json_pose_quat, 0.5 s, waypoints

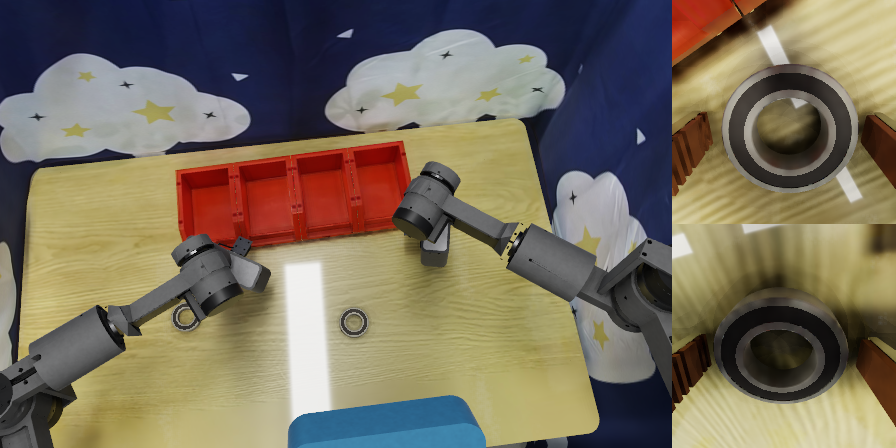R 450 -195 16, -4 -13 -99, 97 -24 0, 68. L 438 180 16, 14 -9 -99, -51 -86 0, 68. Camera 145 35 1051, 33 -4 -94, -12 -99 0
{"right": {"position": [0.450, -0.195, 0.016], "rotation": [0.041, 0.786, 0.614, -0.055], "gripper": 0.068}, "left": {"position": [0.438, 0.180, 0.016], "rotation": [0.023, 0.962, -0.261, 0.081], "gripper": 0.068}}

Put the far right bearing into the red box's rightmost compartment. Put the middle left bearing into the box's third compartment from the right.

{"right": {"position": [0.450, -0.194, 0.016], "gripper": 0.040}, "left": {"position": [0.438, 0.179, 0.017], "gripper": 0.040}}
